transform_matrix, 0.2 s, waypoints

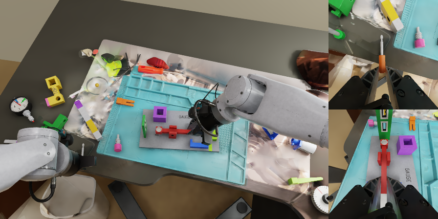R 420 13 39, -7 50 -86, 99 10 -2, 12. L 252 316 35, 17 -1 -99, 23 -97 5, 14. Camera 83 40 790, 47 7 -88, 16 -99 0
right matrix: -0.079 0.994 -0.069 0.420 0.860 0.103 0.499 0.013 0.504 -0.020 -0.864 0.039; gripper: 0.012
left matrix: 0.959 0.228 0.171 0.252 0.233 -0.972 -0.011 0.316 0.163 0.050 -0.985 0.035; gripper: 0.014

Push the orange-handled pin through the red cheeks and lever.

right matrix: -0.083 0.995 -0.062 0.420 0.860 0.103 0.500 0.014 0.503 -0.012 -0.864 0.039; gripper: 0.000
left matrix: 0.961 0.209 0.178 0.233 0.221 -0.974 -0.052 0.294 0.163 0.089 -0.983 0.036; gripper: 0.000
